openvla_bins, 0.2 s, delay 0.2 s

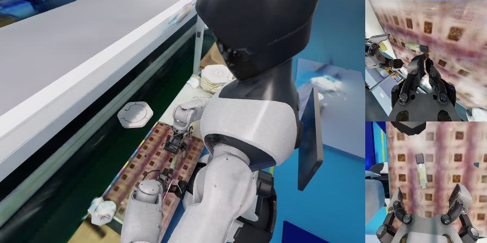R -53 187 842, -24 91 33, -91 -33 26, 120. L -81 285 760, 21 6 98, -32 95 1, 0. Camera 845, 0 -58 -81

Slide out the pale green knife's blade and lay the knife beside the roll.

129 129 128 129 127 127 255 128 128 128 128 128 128 0
